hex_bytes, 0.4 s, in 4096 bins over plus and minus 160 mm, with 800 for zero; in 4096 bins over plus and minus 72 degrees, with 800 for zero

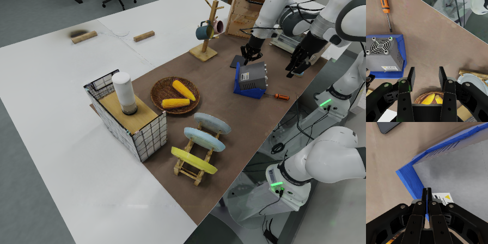R 419 594 829, -1 100 -1, 76 1 -65, 4. L 489 436 568, -3 100 2, -26 1 -97, 45. Camera 743, 6 83 55, 100 -8 0

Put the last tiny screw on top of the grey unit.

7FD806918800800800FF08008008008008008007CE
